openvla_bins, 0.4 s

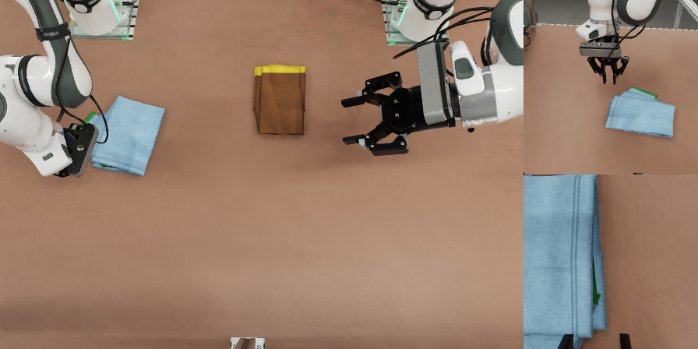R -469 -42 1006, 3 22 98, -25 95 -20, 33. L 150 -94 680, -88 12 46, 3 -95 31, 70. Camera 1040, 0 -32 -95

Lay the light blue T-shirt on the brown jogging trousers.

132 132 154 121 124 130 93 128 128 128 128 128 128 203
